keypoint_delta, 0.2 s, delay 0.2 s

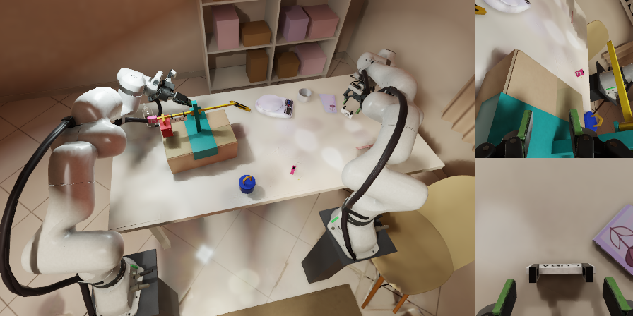R 654 1043 1106, -33 91 -26, -61 1 79, 85. L -221 861 948, 90 41 -10, 28 -75 -60, 38. Camera 1084, 0 81 59, 100 0 0

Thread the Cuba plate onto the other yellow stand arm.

R496522499503501497498500504 L500500500500500500500500500
